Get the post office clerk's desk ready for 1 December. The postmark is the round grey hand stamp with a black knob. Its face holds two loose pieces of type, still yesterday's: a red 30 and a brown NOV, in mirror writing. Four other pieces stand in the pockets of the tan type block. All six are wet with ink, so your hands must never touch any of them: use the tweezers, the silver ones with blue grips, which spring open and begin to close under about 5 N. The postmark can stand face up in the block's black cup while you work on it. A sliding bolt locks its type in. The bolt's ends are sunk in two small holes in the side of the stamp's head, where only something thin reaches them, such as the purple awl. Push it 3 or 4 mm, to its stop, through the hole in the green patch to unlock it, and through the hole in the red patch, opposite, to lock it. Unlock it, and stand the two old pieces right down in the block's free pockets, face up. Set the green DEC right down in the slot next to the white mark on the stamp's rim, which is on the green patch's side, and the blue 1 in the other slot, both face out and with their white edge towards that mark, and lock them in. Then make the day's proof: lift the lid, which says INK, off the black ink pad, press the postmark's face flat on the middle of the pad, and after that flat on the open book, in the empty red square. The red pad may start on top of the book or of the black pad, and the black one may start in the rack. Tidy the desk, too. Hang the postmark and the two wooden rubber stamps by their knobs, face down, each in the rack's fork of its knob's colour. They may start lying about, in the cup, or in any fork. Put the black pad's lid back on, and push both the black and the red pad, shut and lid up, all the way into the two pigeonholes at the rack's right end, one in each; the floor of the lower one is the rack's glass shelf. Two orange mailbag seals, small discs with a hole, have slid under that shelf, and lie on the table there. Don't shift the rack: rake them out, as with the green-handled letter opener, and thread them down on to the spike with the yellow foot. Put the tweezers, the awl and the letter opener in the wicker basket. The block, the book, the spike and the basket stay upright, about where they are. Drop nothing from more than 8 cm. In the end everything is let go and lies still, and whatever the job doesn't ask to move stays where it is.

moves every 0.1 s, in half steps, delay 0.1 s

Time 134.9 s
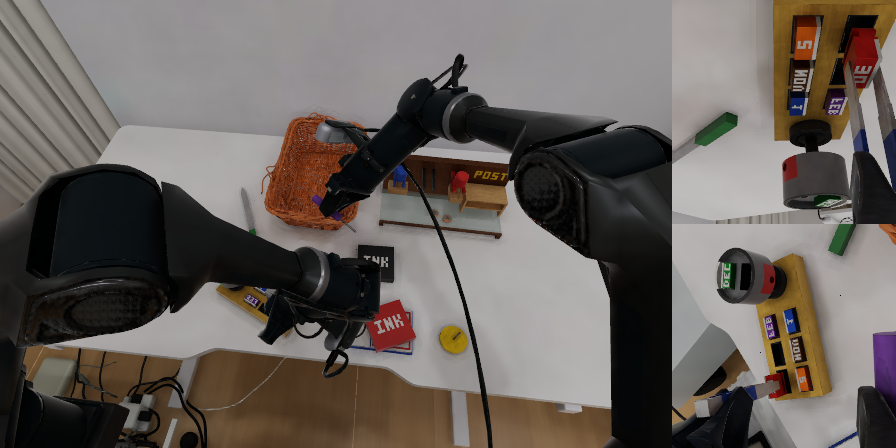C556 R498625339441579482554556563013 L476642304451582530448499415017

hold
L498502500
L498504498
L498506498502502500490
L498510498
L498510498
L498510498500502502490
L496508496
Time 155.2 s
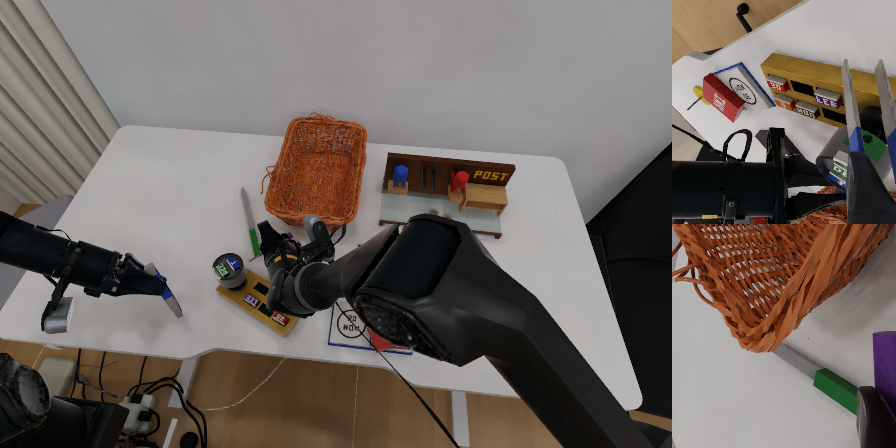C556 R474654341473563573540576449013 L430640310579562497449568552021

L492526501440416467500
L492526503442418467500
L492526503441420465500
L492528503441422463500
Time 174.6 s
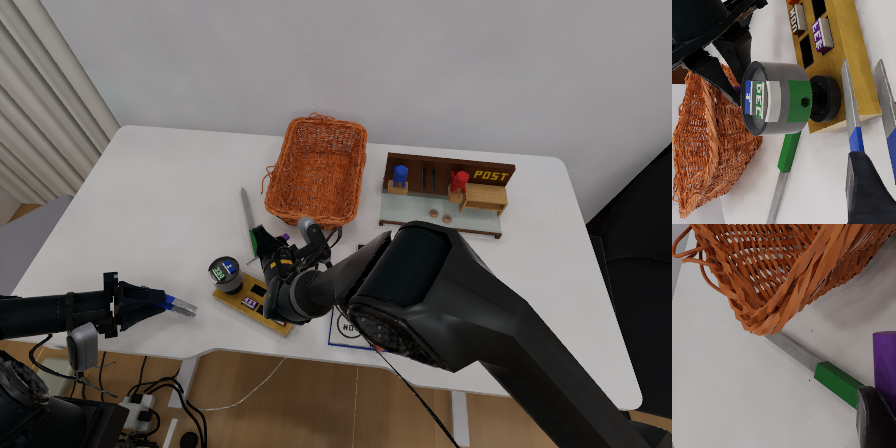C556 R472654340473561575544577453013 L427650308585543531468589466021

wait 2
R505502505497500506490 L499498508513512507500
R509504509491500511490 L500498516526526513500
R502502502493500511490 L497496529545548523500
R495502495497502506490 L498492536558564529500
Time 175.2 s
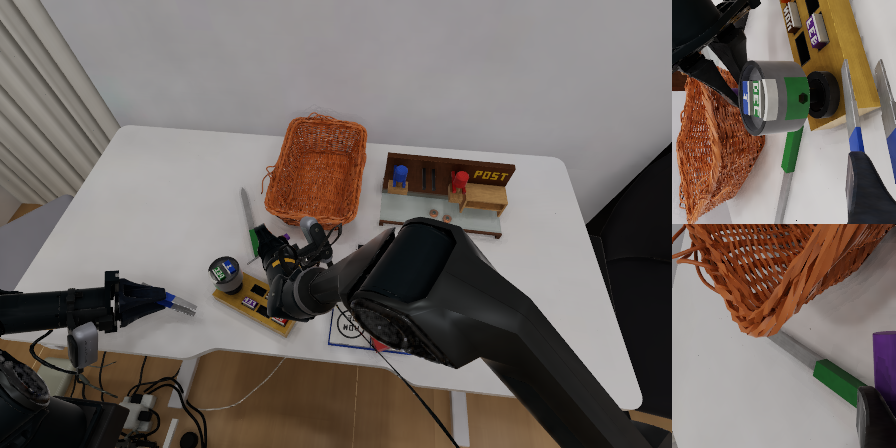C556 R473654341471562573541577451013 L427650310585544529462589475021

R489500491 L501484540564574533500
R486498488 L503478542566578532500
R489498489 L507472545568580530500
R489498493 L510470549568580528500
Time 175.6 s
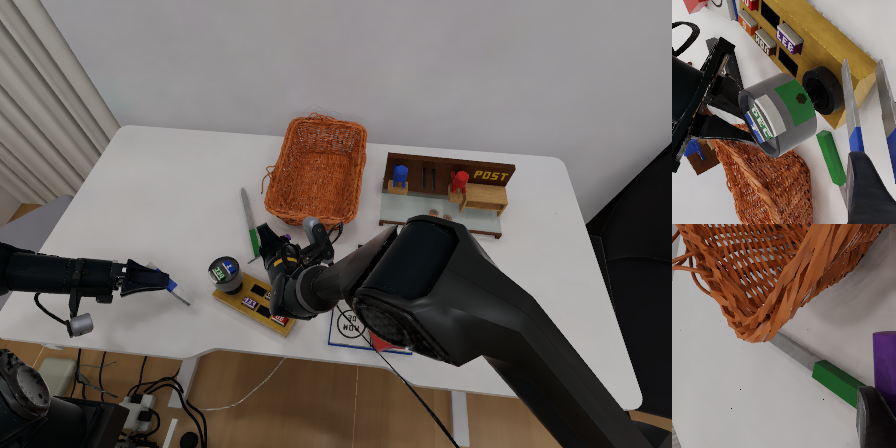C556 R473655340470562572539577450013 L427647319584554509446578531021

R491498495 L514468553568582526500
R492498497 L517466556568582526500
R492498497 L523466560567584524500
R492498497 L527468561565584522500
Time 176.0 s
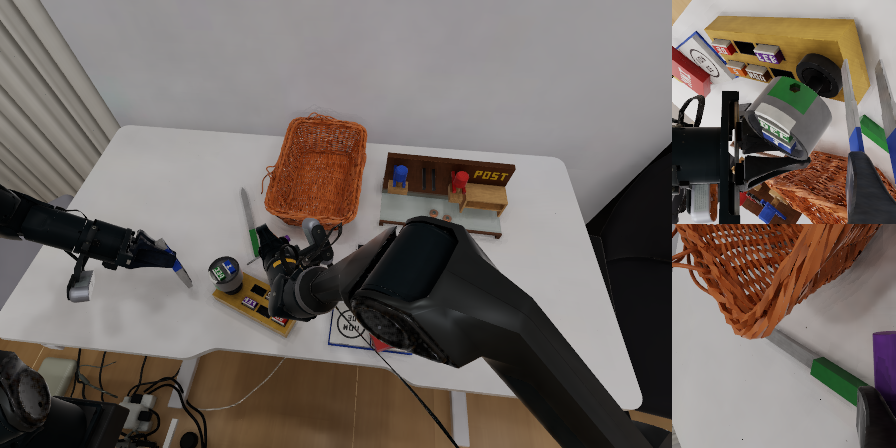C556 R472655340470563572539577450013 L430643328577563496459555573021

R494496499 L534474566563586521500
R496498500 L539478570563586519500
L547488573560588517500
L553496572558590515500
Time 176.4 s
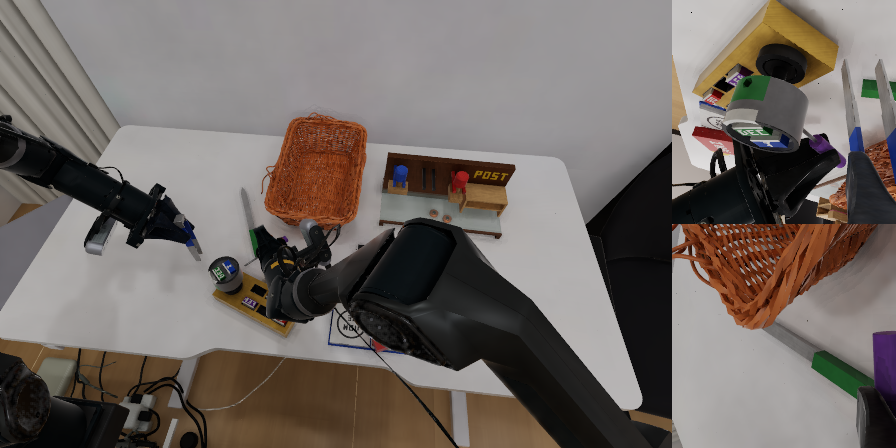C556 R471654340470562573539577450013 L438639341564576485502518598021

L547506557544572511500
L535512540531556508500
L519510522517532506500
L505506511508516503500
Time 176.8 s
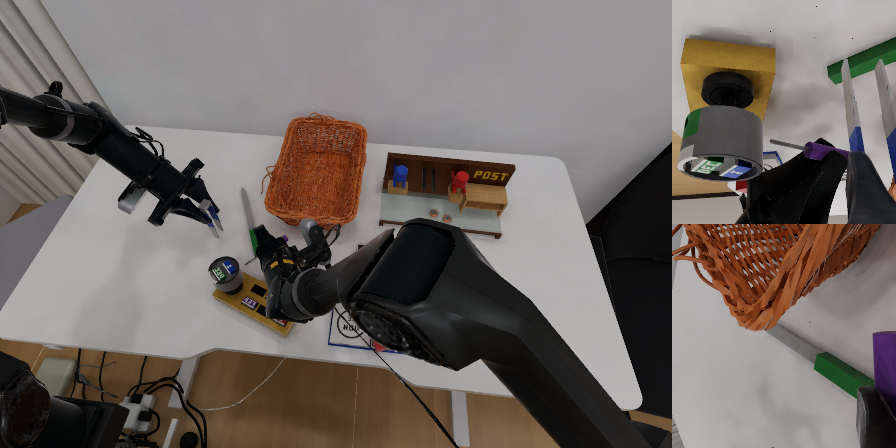C556 R471654340470562573539577450013 L445640348554582480535500594021

L499502506506508501500
L496500504504504502500
L496500504504504502500
L496500504
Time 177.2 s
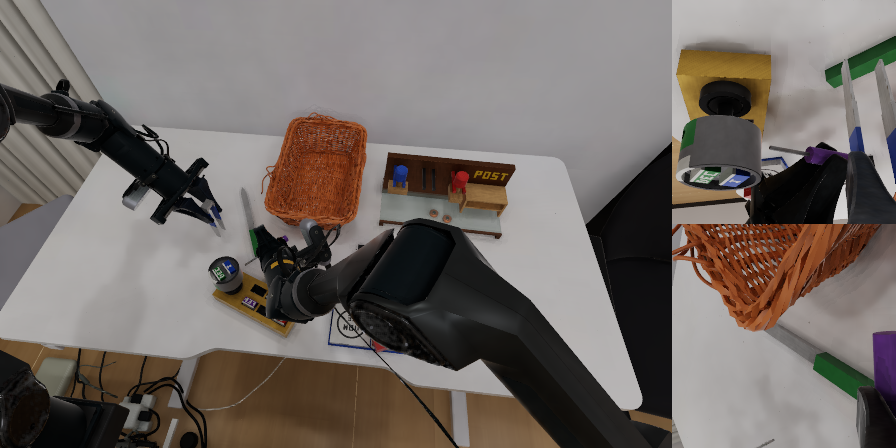C556 R472654340470562573539577450013 L445640348554582479536499593021

L498500504
L498500504
hold
hold
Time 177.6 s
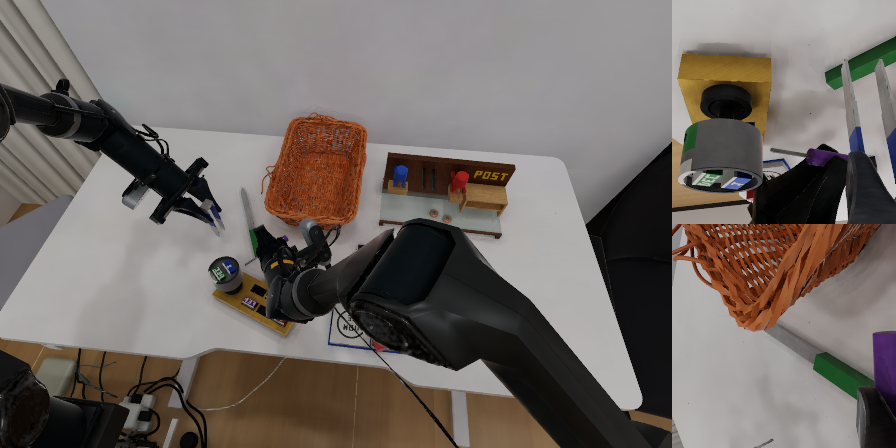C556 R472654340470562573539577450013 L445640348553582480538499593021

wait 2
R498498498500500498490
hold
R498498496
R495498495502500500490
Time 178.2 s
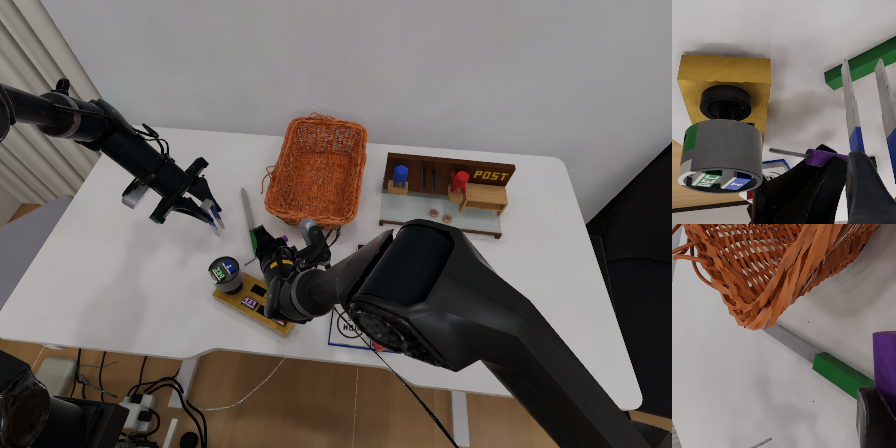C556 R471654339471562573540577450013 L445640348553582480538498593021

R495496495
R495496495
R498498496
hold
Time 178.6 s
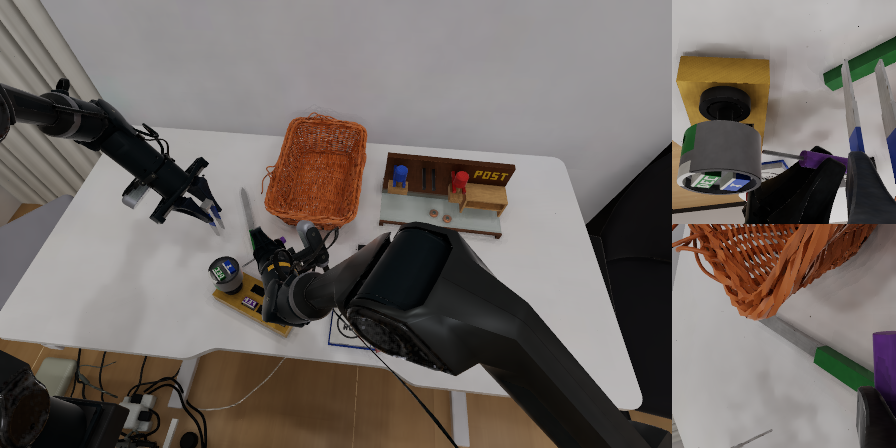C556 R470654338471561573540577451013 L445640349553582480538498593021

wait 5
R498498500
R498498498
hold
R496498498
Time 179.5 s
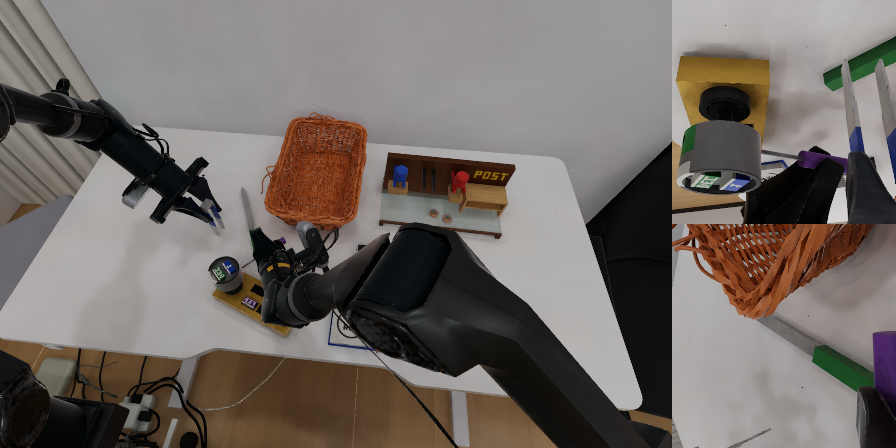C556 R470654338471562573540577451013 L445640349553582480538498593021

R496498498
hold
R496498498
R496498496
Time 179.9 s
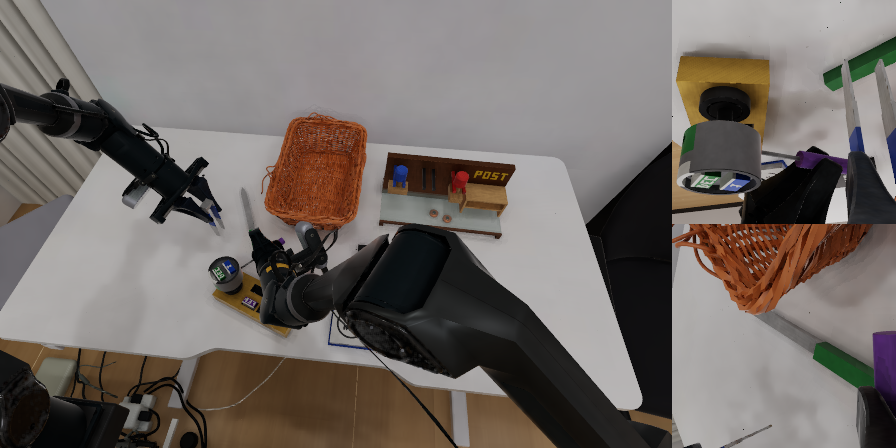C556 R470654338471561573540577451013 L445640349553582480538498593021

R494498497
R493500495
R493500495
R493502495
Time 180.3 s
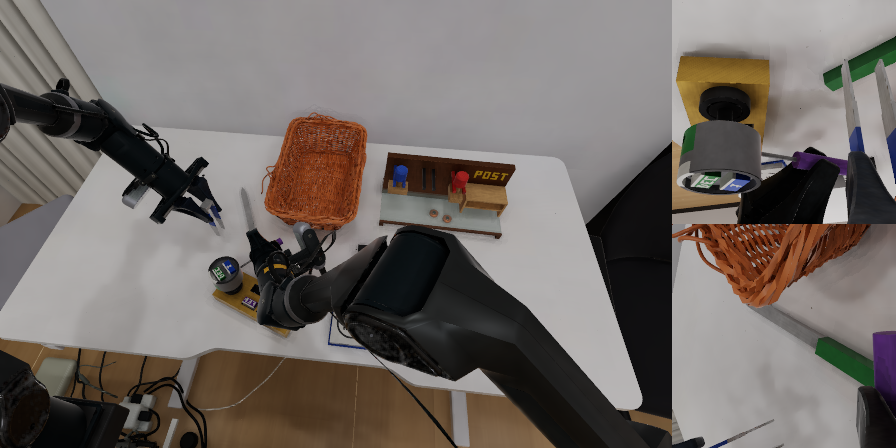C556 R469653337471561573540578451013 L445640349553582480538498593021

R493502495
R495504495
R495504495
R495504495
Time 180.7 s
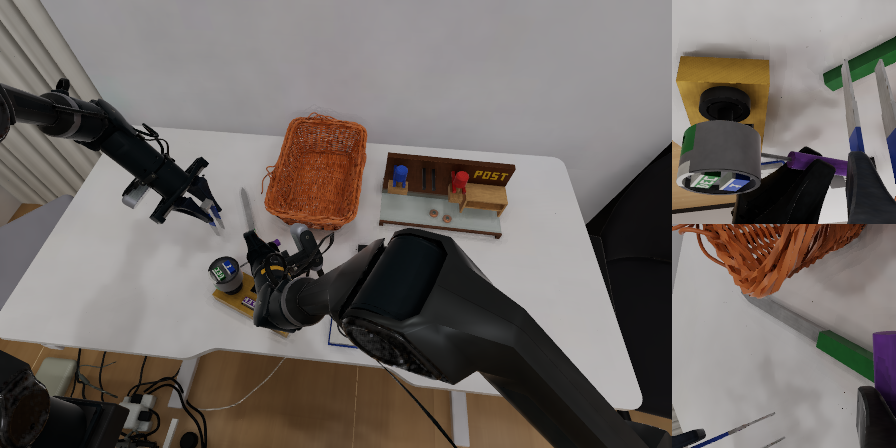C556 R468653337471561573540578451013 L445640349553582480538498593021

R495504495
R497504494
R498504496
R498504496
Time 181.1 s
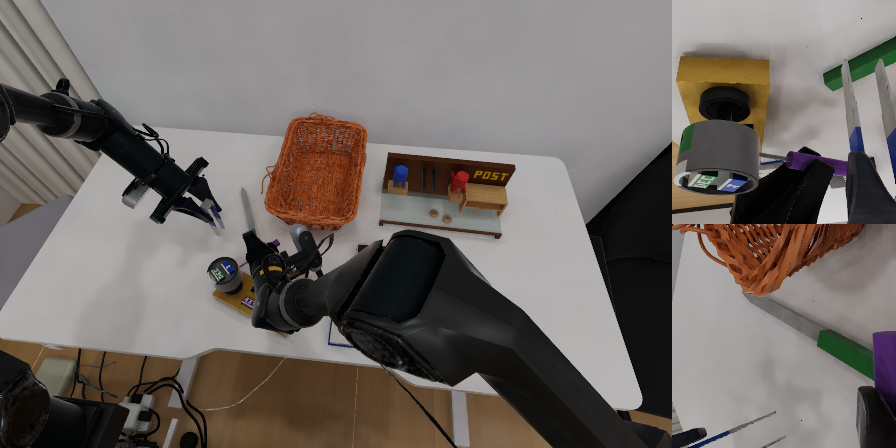C556 R468653336471561574540578451013 L445640349553582480538498593021

R498504496
R498504496
R498504496
R498502496
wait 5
R500502500
R502502502
R506500503
R509500505
R511502509
R515502510
R518502512
R522502514
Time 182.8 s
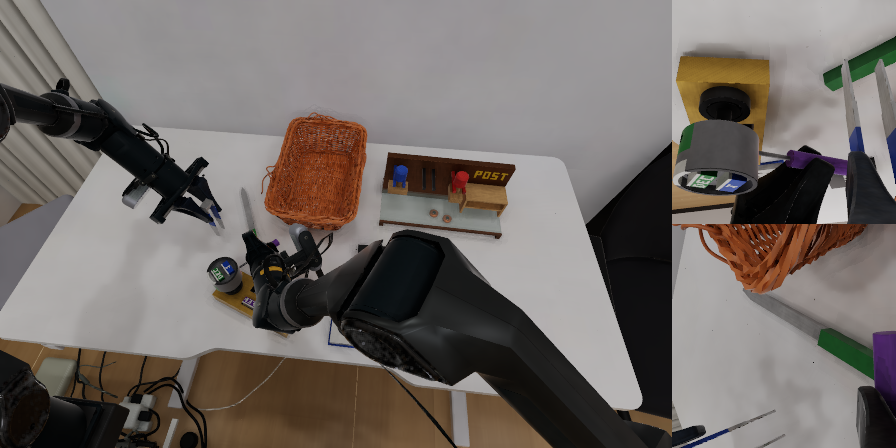C556 R468653337470561574541578452013 L445640349553582480538498593021

R526502517
R529502521
R529498523
R529498523
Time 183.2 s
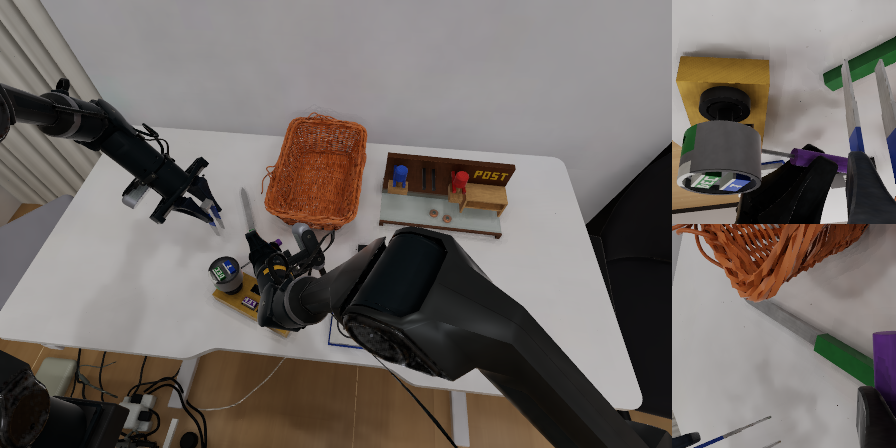C556 R469654338470561573541578452013 L445640349553582480538498593021

R526498519
R522498516
R518496512
R515496510
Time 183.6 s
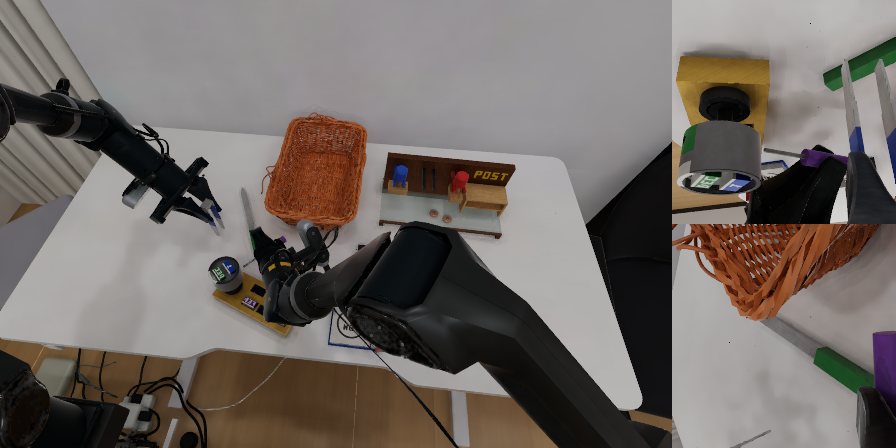C556 R471654339470561573541578452013 L445640349553582480538498593021

R515496510
R515496510
R513496509
R509498507
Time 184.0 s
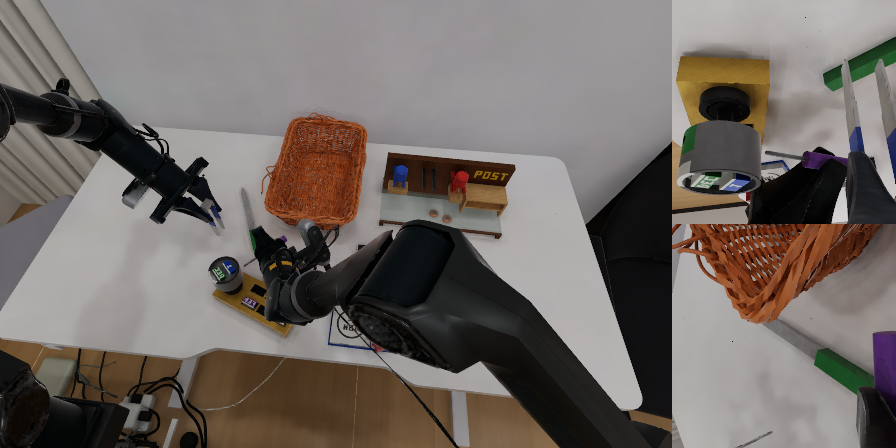C556 R471654339470561573541578452013 L445640349553582480538498593021

R504500504
hold
hold
hold
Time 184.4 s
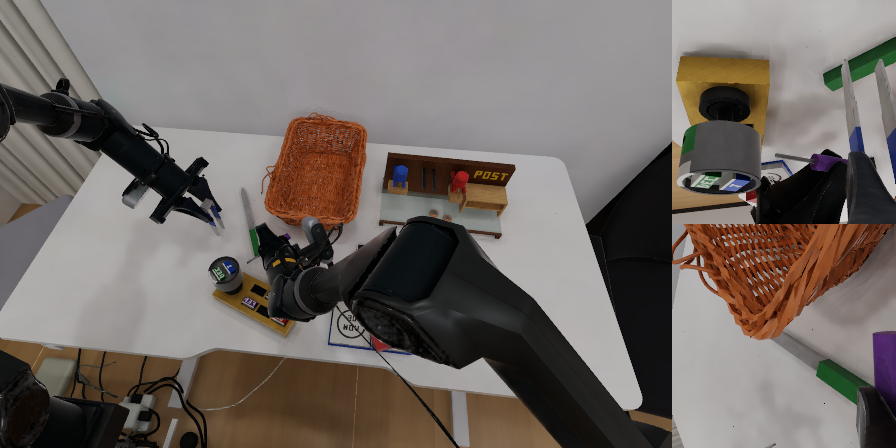C556 R473654340471561573540578451013 L445640349553582480538498593021

R503476506502494498490
R505450511504488496490
R509420523507480493490
R512400533511476489490
R518378546518466482490
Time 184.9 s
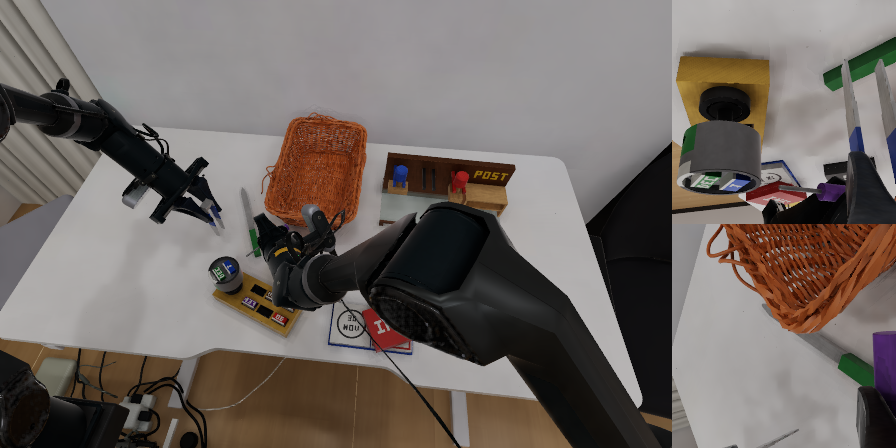C556 R473643343466560572545578456013 L445640349553582480538498593021

R520362554525456475490
R528364567534444462490
R535372576539438451490
R536406580541436439490
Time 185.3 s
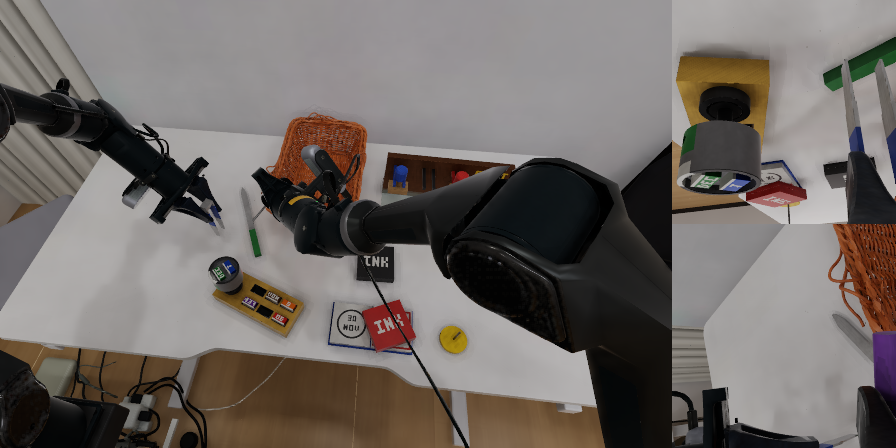C556 R477623352457556570563575479013 L445640349553582480538498593021

R530430585542434433490
R526470584540436429490
R526500580535436425490
R525546576529438422490
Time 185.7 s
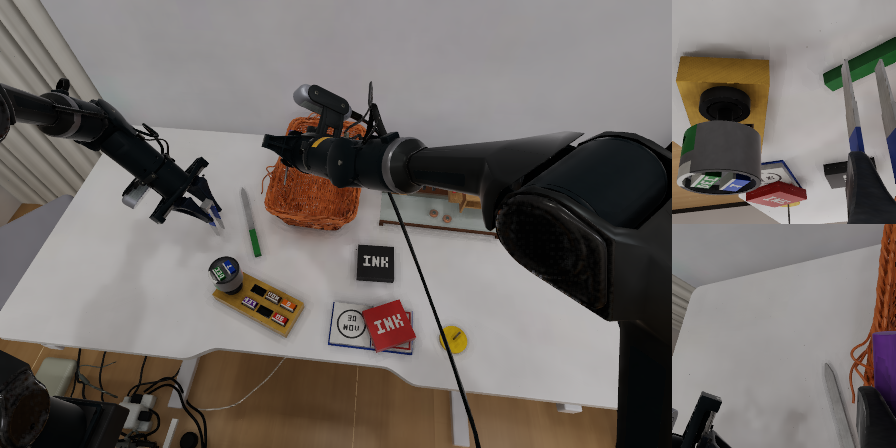C556 R483612366452558566586548520013 L445640349553582480538498593021

R525580574525440419490
R521608572523440419490
R521624574523442419490
R518638570521446423490
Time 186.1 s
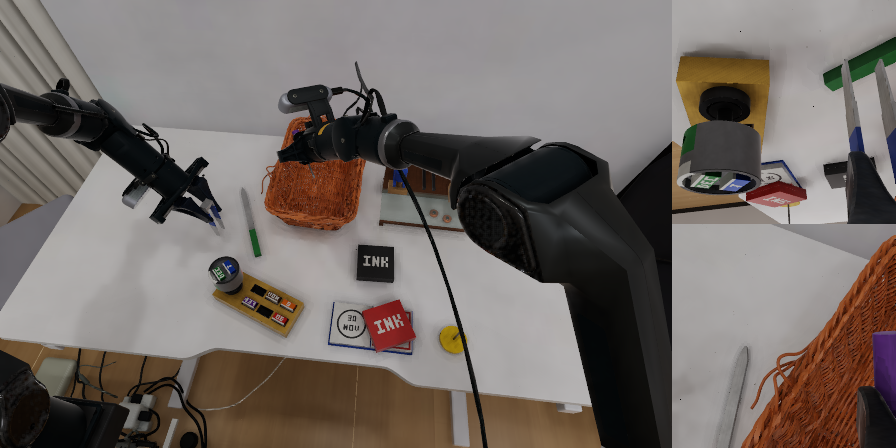C556 R487628380460571558582499558013 L445640349553582480538498593021

R518646566520452429490
R514634549516466450490
R510620531510476467490
R504590518506488485490
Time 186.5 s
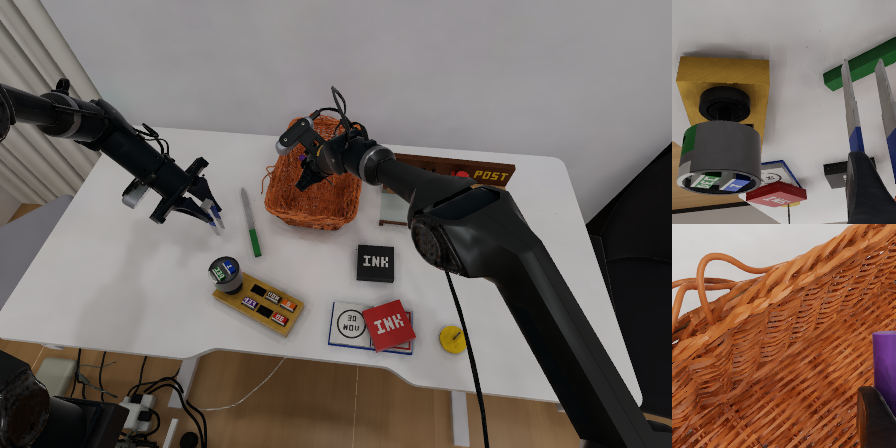C556 R490653387472578556561470573013 L445640349553582480538498593021

R499564512505494495490
R497530508
R495504511
R495490513506500503490
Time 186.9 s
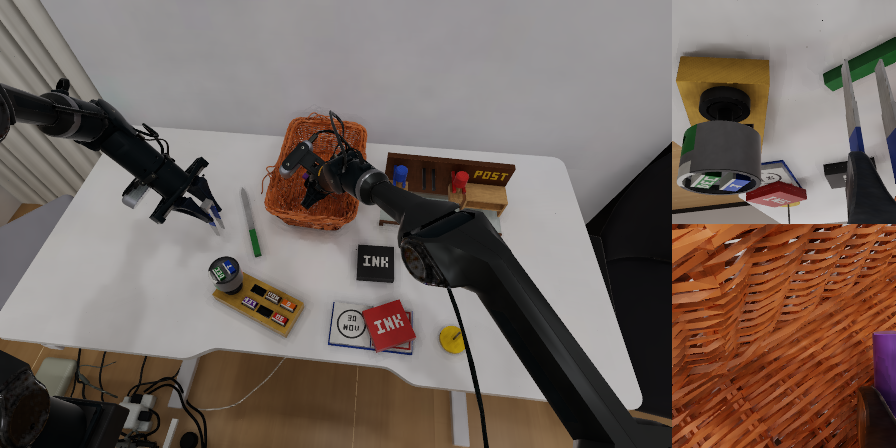C556 R490662387473580554558469575013 L445640349553582480538498593021

R493488513506500503490
R495490513506500503514
R495490511504500504512
R495492509504500502508
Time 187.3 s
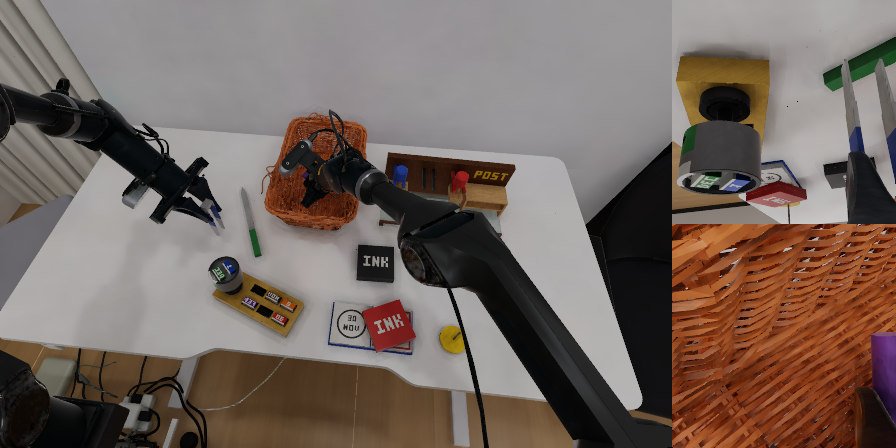C556 R490661388473579555558468574020 L445640349553582480538498593021

R496496504
hold
hold
hold
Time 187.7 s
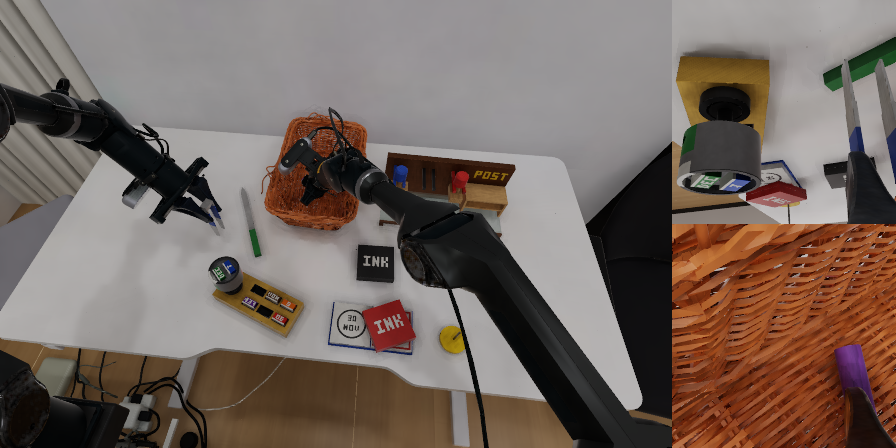C556 R490661389473578557558467574024 L445640349553582480538498593021

hold
hold
hold
R504466500 L517472510509512509500
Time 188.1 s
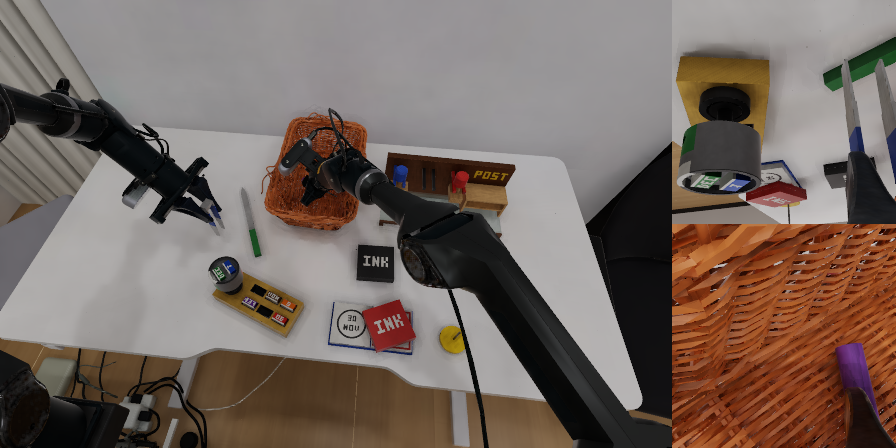C556 R490661389473578557559467574024 L445640349553582480538498593021

R506434499500498502500 L535446520520522516500
R547400492498504500500 L559402535534538528500
R587378488498510500500 L572372546542546535500
R625378481496518498500 L583362551547554541500
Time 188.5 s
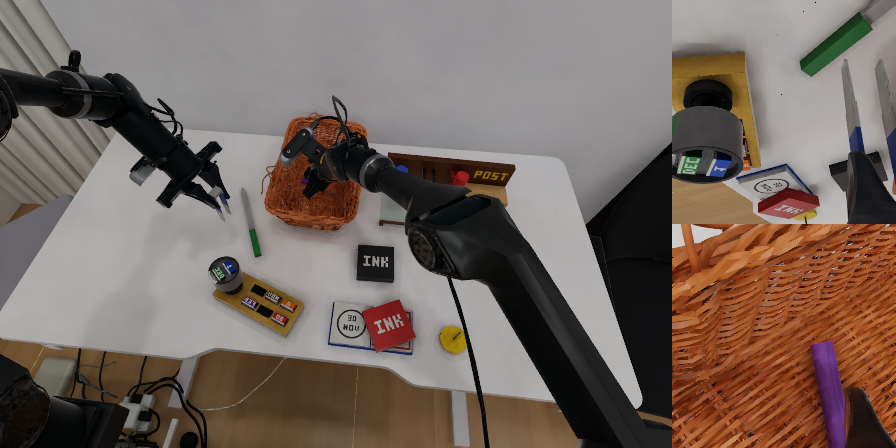C556 R495648387474579556559467574024 L453628354538591486556489582021

R643384479496522498500 L587366550550558544500
R644394475494522497500 L587420554552562550500
R642396471492522497500 L587470558554564552500
R612420475492516497500 L579552555548556549500
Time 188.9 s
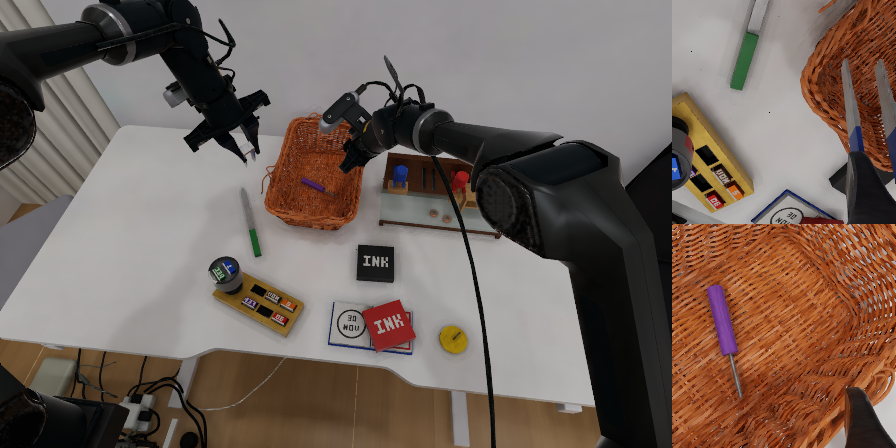C556 R519628385482580558568468566024 L470611363512599507585486551021

R584442474492512497500 L569614554543550543500
R546476478492506497500 L550634546534536532500
R518498478492500497500 L537628538527528523500
R502508482494498499500 L523606525518518516500
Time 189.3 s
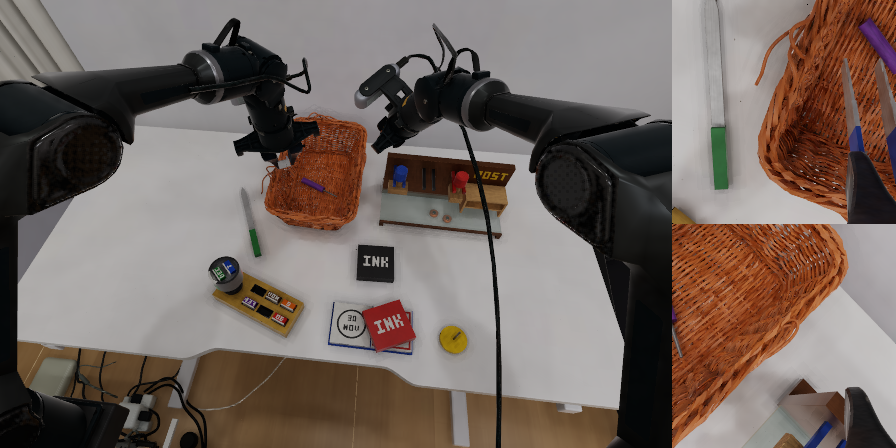C556 R530619384486580558572468562024 L481630370496596526596497526021

R500508484494498499500 L516588520513514511500
R500506486 L514594514511510507500
R499504488 L511606511509508507500
R499504490 L507600505504506504500
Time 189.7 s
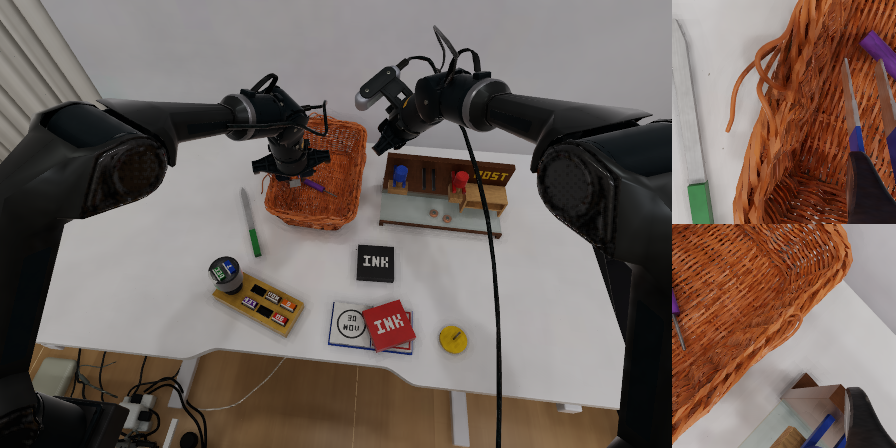C556 R530620383486581557571469563024 L483646373493594533598500519021

R499502492 L502584500
R500502496 L500548500
L498522500
L498510500
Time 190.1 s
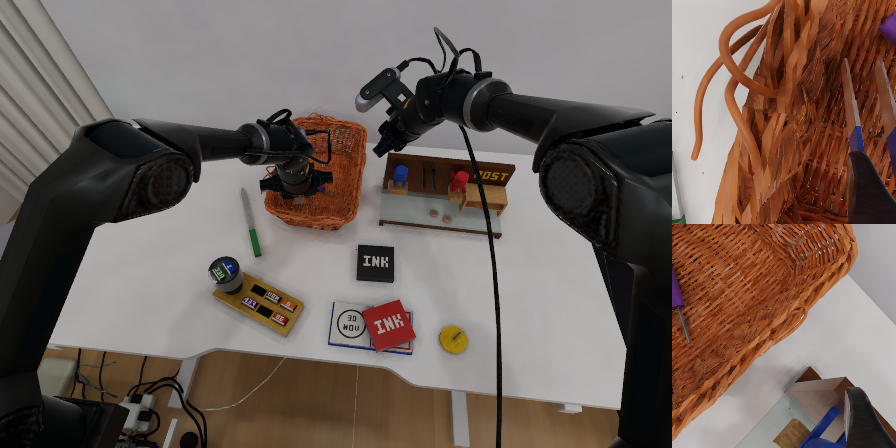C556 R530621382486582556571469563024 L484655372493594534598501518021

L498506500
L496506500500498502512
L496506498500498502512
L498506498500500500506
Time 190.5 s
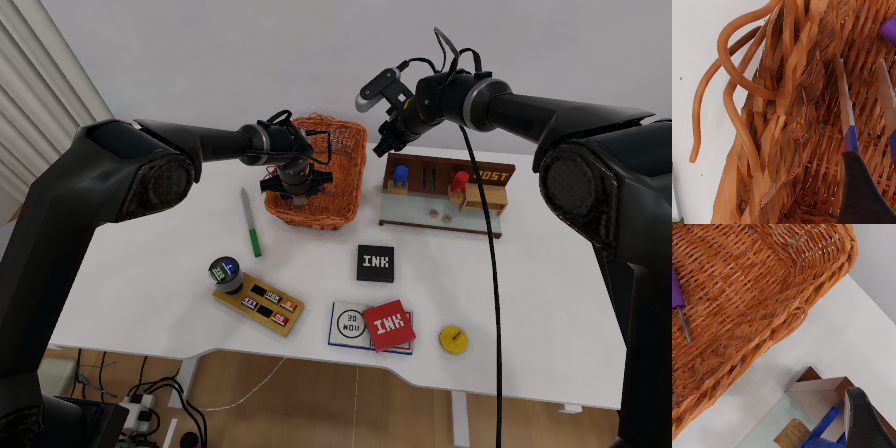C556 R530621382486582556571469563024 L484656373493594534598501518032

L498504498
L500504498
L498504498
L498502498
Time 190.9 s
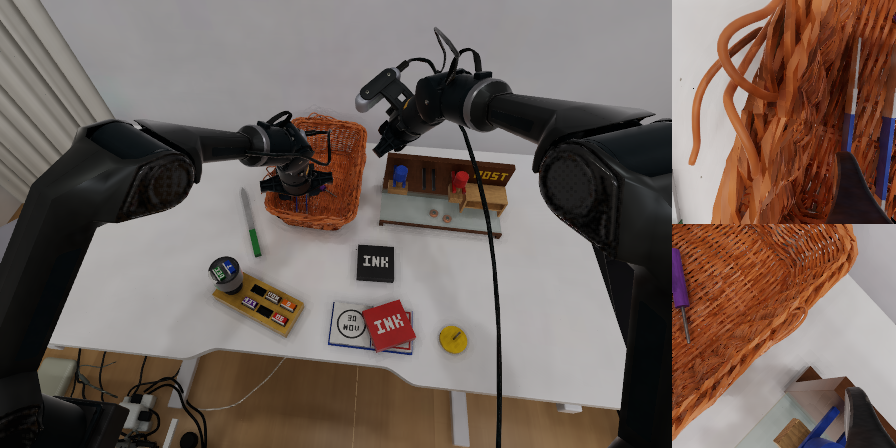C556 R530621382486582556571469563024 L484656373493594534598501518032

hold
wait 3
R501514472497506506540 L500478500
R500528446492510515540 L500454500
R501550405489522523540 L498440500
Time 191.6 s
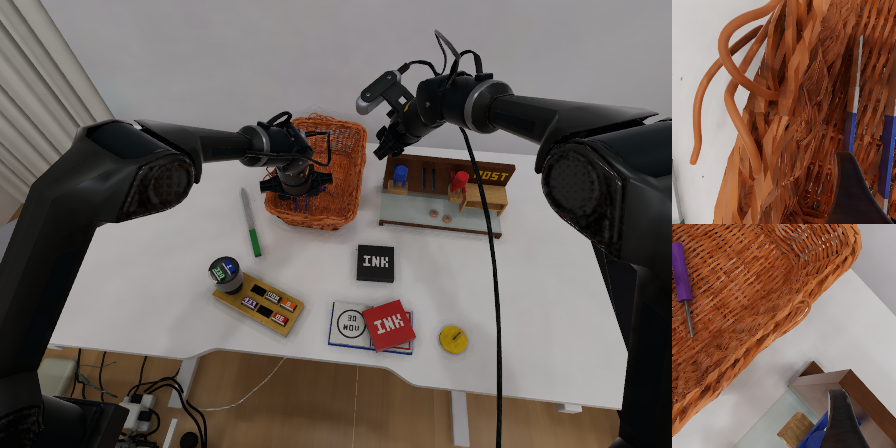C556 R530622379486583554572471563048 L484655372493594534598501517032

R502562381485530530540 L498432500
R500562365488536532529 L498452498
R498558361490540533512 L498472498
R495554360494540531500 L500484500
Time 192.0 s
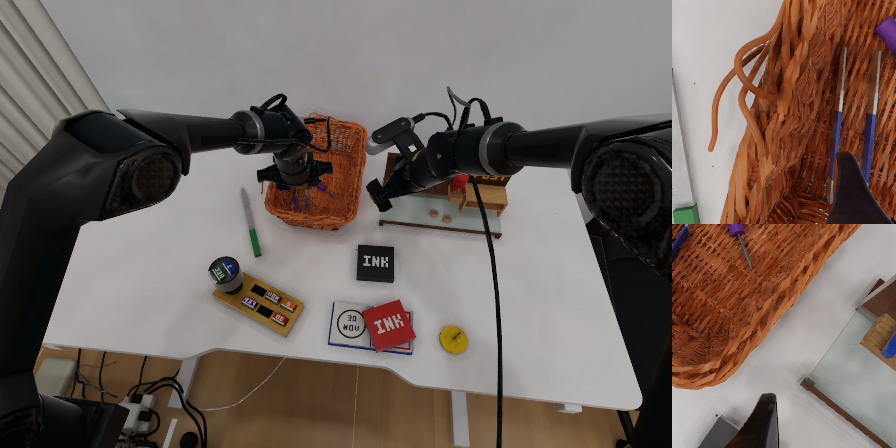C556 R531633358483586548584488553098 L484648373493594534598501517032

R496552362495538527500 L500488500
R493548360497536523500 L500488500
R493546358498534518500 L502488502
R493548358499526512500 L502490502
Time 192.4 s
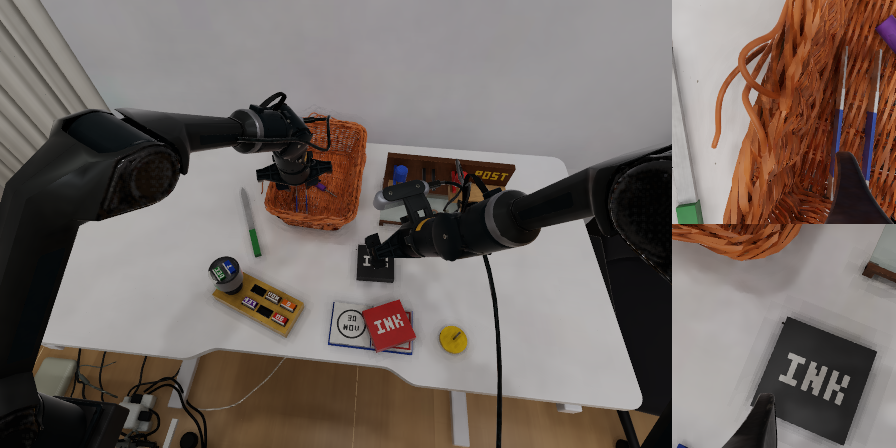C556 R530644328481587546594503533099 L483647372493594534598501518032

R495550358499520508500 L502492502
R498552361500508500500 L504494502
R502558361499500492500 L504496502
R505546391501494490500
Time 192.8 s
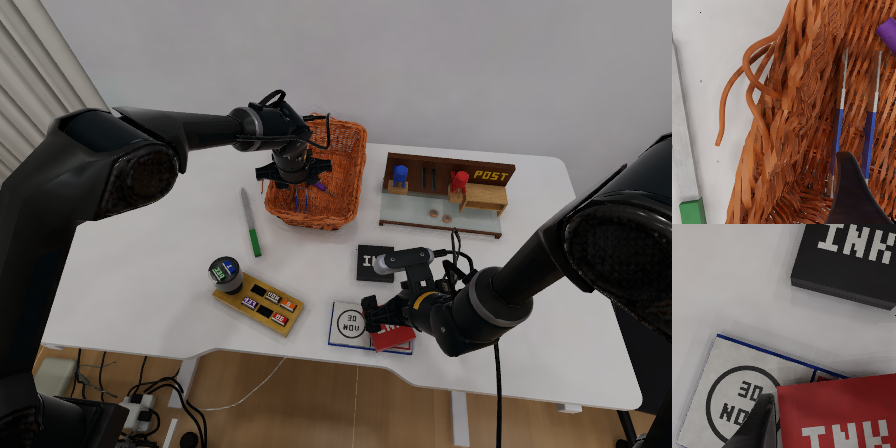C556 R529651307483587546596504528099 L483646372493594534598501518032

R507534423503494492500
R505516461504498496500
R506508483
R507502495
